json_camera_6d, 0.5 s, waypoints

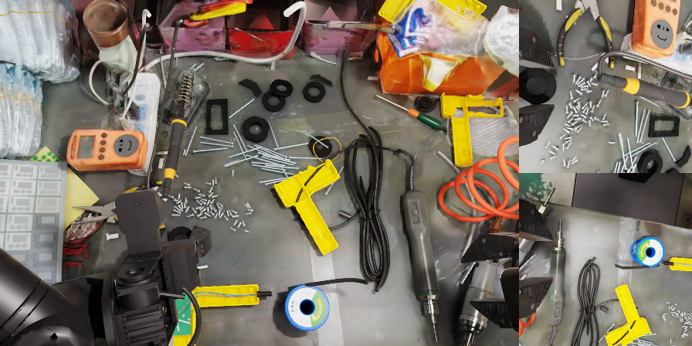R 269 131 532, -20 27 94, -11 -96 26, 44. L -129 105 712, -6 -12 99, 99 -13 4, 44. Camera 749, 0 -35 -94
{"right": {"position": [0.269, 0.131, 0.532], "rotation": [-0.974, 0.050, -0.221, -0.107, -0.961, 0.256], "gripper": 0.044}, "left": {"position": [-0.129, 0.105, 0.712], "rotation": [-0.125, -0.984, -0.128, 0.991, -0.131, 0.040], "gripper": 0.044}}

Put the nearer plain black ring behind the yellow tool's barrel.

{"right": {"position": [0.269, 0.131, 0.532], "rotation": [-0.974, 0.049, -0.221, -0.107, -0.961, 0.257], "gripper": 0.044}, "left": {"position": [-0.152, 0.123, 0.724], "rotation": [-0.081, -0.989, -0.121, 0.996, -0.085, 0.029], "gripper": 0.000}}
